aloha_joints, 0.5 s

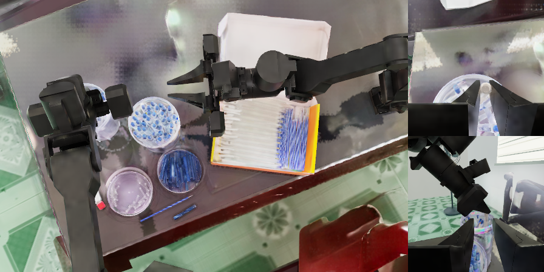R joints -10 94 47 48 0 0, 307 2 248, 62 78 1, 78 -62 0, 20. L joints 28 104 89 -31 1 0, 437 132 193, 60 -35 -72, -49 -87 1, 7. Camera 106 112 1130, 11 -10 -99, -68 -73 0
[0.494, 1.814, 1.545, -0.534, 0.011, -0.005, 0.08, -0.174, 1.641, 0.813, 0.839, -0.006, 0.001, 0.23]

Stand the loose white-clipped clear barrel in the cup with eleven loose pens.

[0.492, 1.829, 1.408, -0.381, 0.001, -0.004, 0.00, -0.174, 1.641, 0.813, 0.838, -0.006, 0.001, 0.23]
